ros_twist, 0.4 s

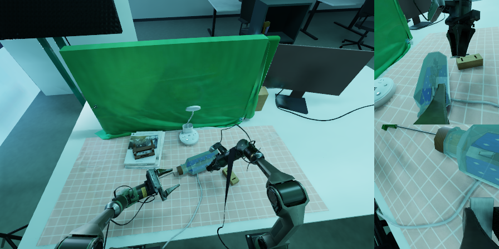R 334 -106 136, -1 66 -76, 63 -58 -51, 22. L 268 84 195, 40 -90 -18, -91 -37 -18, 70. Camera -42 31 916, 66 -4 -75, -8 -100 -2

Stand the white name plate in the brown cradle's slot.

right_twist: {linear: {x: -0.030, y: 0.100, z: 0.042}, angular: {x: 0.21, y: 0.14, z: -0.19}}
right_gripper: {position: 0.018}
left_twist: {linear: {x: 0.000, y: 0.000, z: 0.000}, angular: {x: 0.00, y: 0.00, z: 0.00}}
left_gripper: {position: 0.070}
